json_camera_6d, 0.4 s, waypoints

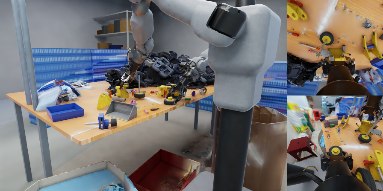R 155 36 1078, -60 78 -21, -53 -18 83, 76. L -124 -52 1159, -45 78 43, -40 26 -88, 87. Camera 295, 0 -97 -23
{"right": {"position": [0.155, 0.036, 1.078], "rotation": [-0.605, -0.604, -0.519, -0.529, -0.183, 0.829], "gripper": 0.076}, "left": {"position": [-0.124, -0.052, 1.159], "rotation": [0.801, 0.566, -0.197, -0.400, 0.259, -0.879], "gripper": 0.087}}

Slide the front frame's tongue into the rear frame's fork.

{"right": {"position": [0.155, 0.036, 1.078], "rotation": [-0.604, -0.604, -0.519, -0.530, -0.182, 0.828], "gripper": 0.035}, "left": {"position": [-0.133, -0.038, 1.166], "rotation": [0.808, 0.555, -0.197, -0.392, 0.256, -0.884], "gripper": 0.088}}
